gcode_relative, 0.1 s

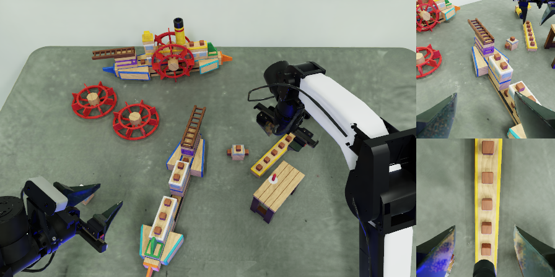R 440 -190 65, 9 -6 -99, -70 -72 -3, 56. L 232 186 175, 72 -54 -44, -59 -80 1, 59. Camera -7 -8 715, 57 0 -82, 1 -100 0

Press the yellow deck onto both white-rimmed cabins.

T1 G91 G1 X0.0 Y0.5 Z-0.1 A0.2 B0.0 C0.0 S57.3
T2 G91 G1 X0.0 Y0.0 Z0.0 A0.0 B0.0 C0.0 S59.5
